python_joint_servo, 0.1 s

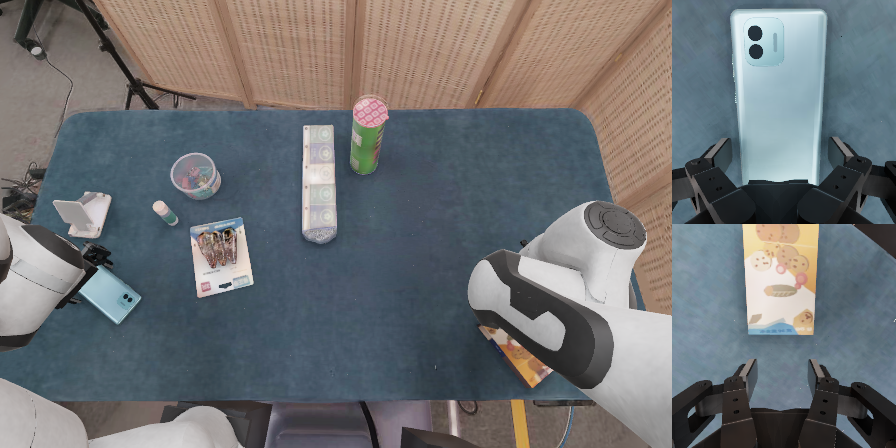R joints -15 -9 10 -162 3 150 84, 354 -285 111, -5 0 -100, -68 73 4, 46. L joints 23 19 21 -149 -29 166 142, 274 573 16, 0 0 -100, -90 44 0, 85. Camera 152 3 862, 37 7 -93, 15 -99 -1
right.servo_j([-0.262, -0.155, 0.176, -2.826, 0.055, 2.620, 1.471])
right.gripper.move(0.046)
left.servo_j([0.393, 0.329, 0.372, -2.608, -0.501, 2.893, 2.471])
left.gripper.move(0.085)

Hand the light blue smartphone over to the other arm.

left.servo_j([0.396, 0.350, 0.368, -2.591, -0.505, 2.889, 2.473])
